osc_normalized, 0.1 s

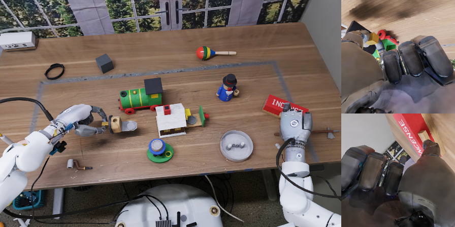R 417 -481 82, 50 -52 -69, -63 32 -71, 44, tips -49 -142 228, -45 -198 228, -17 -148 123, 4 -150 118, 19 -160 112. L 492 162 90, -2 -50 -86, 100 0 -2, 12, tips -64 149 220, -64 170 221, -34 144 125, -13 145 122, 3 153 113. Camera 44 12 879, 50 -9 -86, -17 -98 0

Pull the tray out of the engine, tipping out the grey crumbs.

[0.000, 0.000, 0.000, 0.000, 0.000, 0.000, 0.07, 0.000, 0.000, 0.000, 0.000, 0.000, 0.000, 0.000, 0.000, 0.000, 0.000, 0.000, 0.000, 0.000, 0.000, 0.000, 0.013, 0.082, -0.076, -0.005, 0.006, 0.042, 1.00, 0.000, 0.000, 0.000, 0.000, 0.000, 0.000, 0.000, 0.000, 0.000, 0.000, 0.000, 0.000, 0.000, 0.000, 0.000]
